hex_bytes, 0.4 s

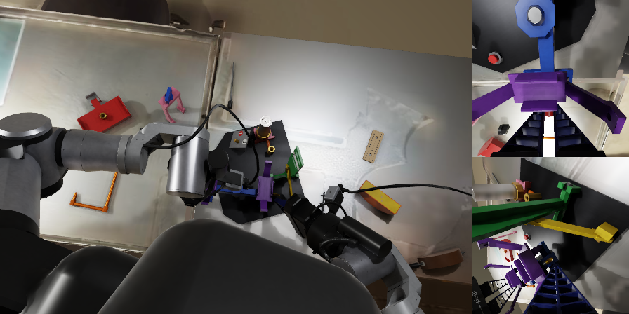R 105 884 111, -44 71 55, 44 71 -55, 0. L -100 881 149, -2 100 0, -12 0 -99, 14. Camera 973, 0 97 25, 100 0 0

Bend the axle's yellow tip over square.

8627EC816800800800FFF800800800800800800FFF
